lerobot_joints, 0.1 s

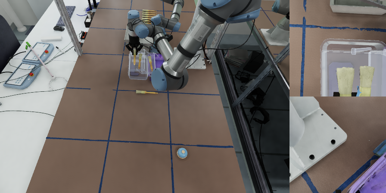R joints 18 -49 89 -72 123 -58, 215 41 58, -33 28 -90, 64 77 0, 22. L joints -38 -131 -98 -81 -114 26, 472 134 150, 0 1 -100, -100 -2 0, 21. Camera 380 1118 1009, 0 -56 -83, -100 -3 2
{"right_j1.pos": 17.8, "right_j2.pos": -49.2, "right_j3.pos": 88.8, "right_j4.pos": -72.5, "right_j5.pos": 122.6, "right_j6.pos": -58.0, "right_grip.pos": 25, "left_j1.pos": -37.8, "left_j2.pos": -131.5, "left_j3.pos": -97.7, "left_j4.pos": -80.8, "left_j5.pos": -114.4, "left_j6.pos": 26.1, "left_grip.pos": 23}

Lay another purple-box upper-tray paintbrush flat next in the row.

{"right_j1.pos": 17.8, "right_j2.pos": -49.2, "right_j3.pos": 88.8, "right_j4.pos": -72.5, "right_j5.pos": 122.6, "right_j6.pos": -58.0, "right_grip.pos": 0, "left_j1.pos": -38.6, "left_j2.pos": -131.2, "left_j3.pos": -99.1, "left_j4.pos": -79.6, "left_j5.pos": -114.9, "left_j6.pos": 26.6, "left_grip.pos": 0}
